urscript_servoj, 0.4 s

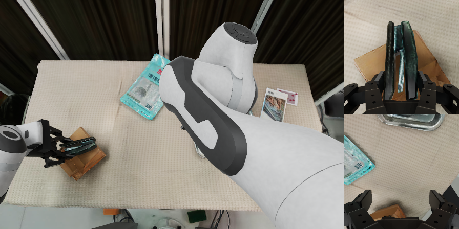R joints -6 -5 24 -132 26 123 25, 443 -29 244, -14 31 -94, -92 -39 0, 82. L joints -1 -5 27 -159 -41 142 88, 346 345 100, 13 -43 -89, -95 -32 1, 46. Camera 183 -21 892, 37 2 -93, 6 -100 1
servoj([-0.1013, -0.0849, 0.4248, -2.3043, 0.4551, 2.1469, 0.4355]) # right
rq_move(8) # right
servoj([-0.0202, -0.0863, 0.4793, -2.7665, -0.7235, 2.4789, 1.5403]) # left
rq_move(118) # left

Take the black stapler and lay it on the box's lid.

servoj([-0.0237, -0.0468, 0.4788, -2.7432, -0.7323, 2.5027, 1.5634]) # left
rq_move(31) # left
